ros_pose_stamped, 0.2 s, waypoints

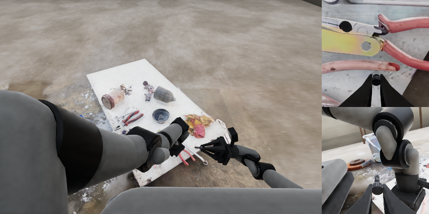R 400 -117 196, 2 99 14, 98 1 -21, 13. L 467 -3 22, 0 -2 -100, -68 -73 1, 10. Base. Camera 64 58 767, 71 0 -71, 1 -100 1
right_pose: {position: {x: 0.3999, y: -0.1174, z: 0.1958}, orientation: {x: -0.514, y: -0.407, z: -0.478, w: 0.584}}
right_gripper: {position: 0.0134}
left_pose: {position: {x: 0.4666, y: -0.0031, z: 0.0221}, orientation: {x: 0.931, y: -0.366, z: 0.007, w: 0.011}}
left_gripper: {position: 0.0102}
base: {forward: 0.0000, left: 0.0000, turn_left: 0.000}

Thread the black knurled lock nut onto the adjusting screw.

right_pose: {position: {x: 0.4000, y: -0.1174, z: 0.1959}, orientation: {x: -0.514, y: -0.407, z: -0.478, w: 0.584}}
right_gripper: {position: 0.0000}
left_pose: {position: {x: 0.4576, y: 0.0071, z: 0.0316}, orientation: {x: 0.933, y: -0.360, z: -0.011, w: 0.016}}
left_gripper: {position: 0.0000}
